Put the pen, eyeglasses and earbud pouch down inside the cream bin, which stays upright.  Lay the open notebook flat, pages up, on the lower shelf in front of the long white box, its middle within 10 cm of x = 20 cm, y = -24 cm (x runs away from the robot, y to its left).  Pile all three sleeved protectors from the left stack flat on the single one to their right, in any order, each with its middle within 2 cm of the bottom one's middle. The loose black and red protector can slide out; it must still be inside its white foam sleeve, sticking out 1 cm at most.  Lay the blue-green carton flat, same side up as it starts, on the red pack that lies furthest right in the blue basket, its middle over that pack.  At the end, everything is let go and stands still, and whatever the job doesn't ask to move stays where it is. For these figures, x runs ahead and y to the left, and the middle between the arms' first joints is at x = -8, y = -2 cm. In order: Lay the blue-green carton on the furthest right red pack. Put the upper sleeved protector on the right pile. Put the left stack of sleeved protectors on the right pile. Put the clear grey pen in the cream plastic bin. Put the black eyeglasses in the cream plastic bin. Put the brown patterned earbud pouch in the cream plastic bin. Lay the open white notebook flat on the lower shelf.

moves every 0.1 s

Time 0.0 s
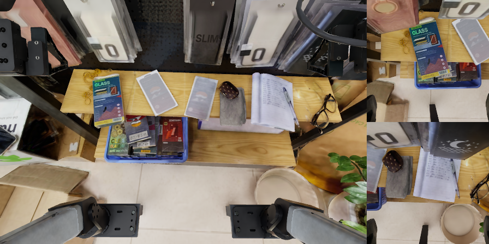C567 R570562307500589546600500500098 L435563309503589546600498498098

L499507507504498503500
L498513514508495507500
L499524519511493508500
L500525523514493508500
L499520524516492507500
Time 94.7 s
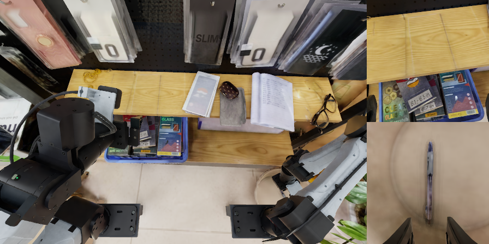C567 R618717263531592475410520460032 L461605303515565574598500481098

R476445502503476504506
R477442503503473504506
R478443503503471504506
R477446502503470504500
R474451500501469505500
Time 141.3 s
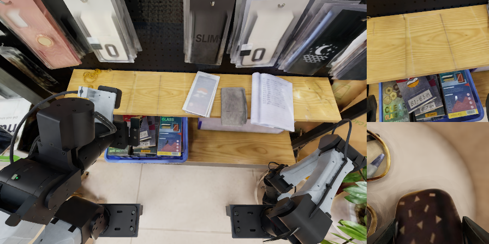C567 R611737245535580452445477420059 L461604303515565574598500481098

R496496493495499503500
R496497493496499502500
R496497494496500502500
R496497494496499502500
R496497494496500502500
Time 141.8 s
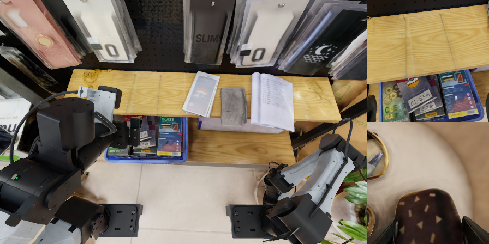C567 R611737244534580451445475420059 L461604303515565574598500481098

R497498494496500501500
R497498495497500501500
R498498495497500501500
R498498495497500501500
R498498495497500501500
R498498496497499501500
R498498496497499501500
R498498496497499501500
R498498495497500501500
R498498495497500501500
R498498496497500500500
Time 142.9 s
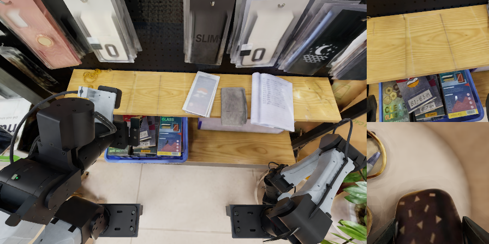C567 R611736244534580451445474420059 L461604303515565574598500481098

R499498496
R499498496
R499498495
R499498496497500500525
R499498496497500500525
R499498496497500500516
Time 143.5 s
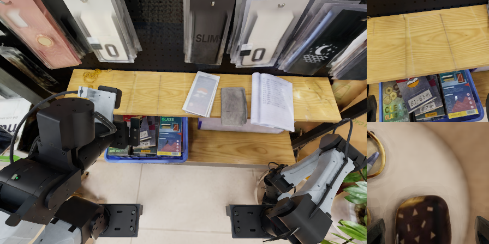C567 R610736244533580450446474420083 L461604303515565574598500481098

R499498496
R500498496
R500498497
R497485498496499500500
R495472499493498499500
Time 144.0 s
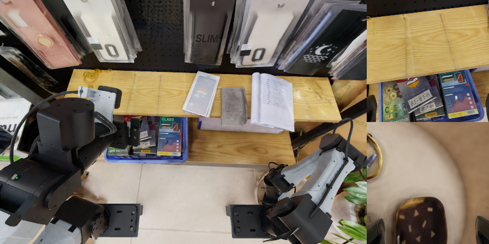C567 R610734243534579449446471421084 L461604303515565574598500481098

R493459501492495499500
R492455502491493499500
R495452504492487498500
R499450507492482497500
R501450506491479497500
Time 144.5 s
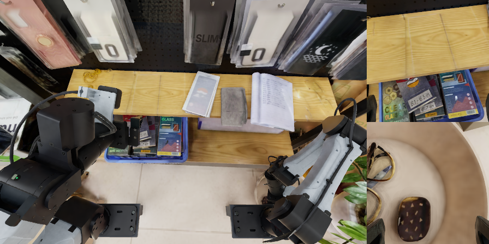C567 R609716247543573447459464416084 L461604303515565574598500481098

R504452508491477496500
R505454508490476496500
R503455507489475496500
R502455509488475496505
R501455512489475495505
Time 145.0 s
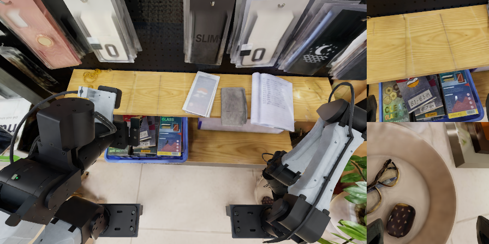C567 R609698249559566453484452413087 L461604303515565574598500481098

R500454515489475495500
R497453516489475495500
R494455513486476496500
R491457510484477497500
R489457511484477497500
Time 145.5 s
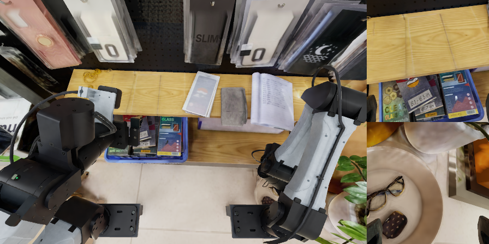C567 R606681258575557467510441420088 L461604303515565574598500481098

R486455510483477497500
R485454511484476496506
R486455511484476495506
R486457508483476495500
R486459507483476495500
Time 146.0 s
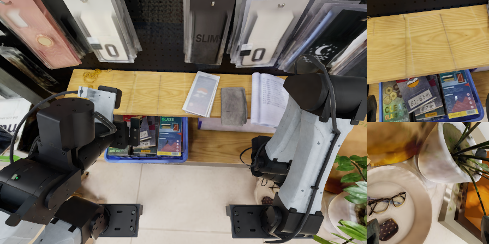C567 R600664268586550488531431434094 L461604303515565574598500481098

R486463505483475495500
R486466504483476495500
R486470503482476495500
R487471505483476495500
R486473505483476494500
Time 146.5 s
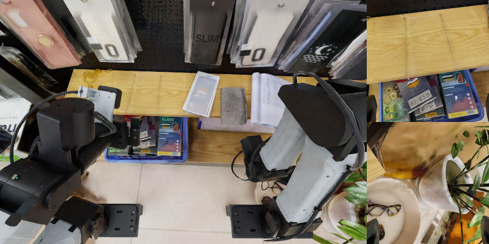C567 R593651274588547511546423456094 L461604303515565574598500481098

R486475505483476494500
R484477507483476493500
R484478508484476492500
R483479511484476491500
R482479514485476490500
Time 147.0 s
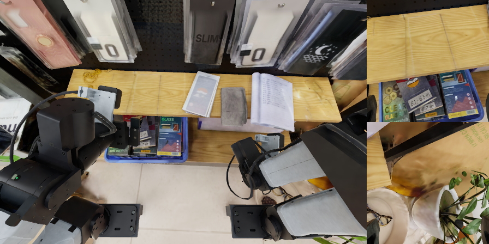C567 R585641280583545534552416483094 L461604303515565574598500481098

R481479518486476489500
R479479521487476488500
R479481524491478489500
R480483526494481491500
R482486526498484494500
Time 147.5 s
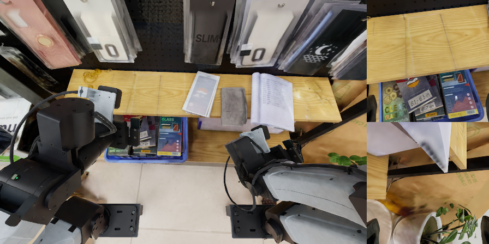C567 R577634288575541551544411507094 L461604303515565574598500481098

R486490521501488497500
R487492522501489499500
R488495520500489500500
R488496520499489502500
R489499518500491503500
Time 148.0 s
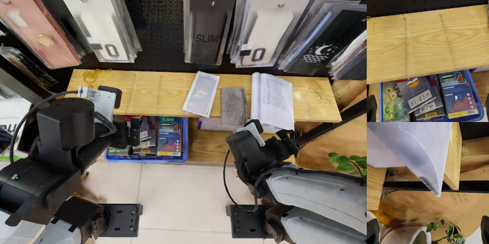C567 R574631294571539559538409515094 L461604303515565574598500481098

R491501517500492504500
R493503516500492504500
R494504514499493504500
R495505512499494504500
R495506511500495504500
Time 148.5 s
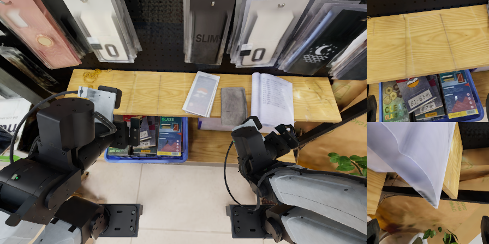C567 R574631297568540561537409519094 L461604303515565574598500481098

R495504510501496503500
R495502509502498503500
R495501508503498504500
R495501507503498504500
R495501507503498504500
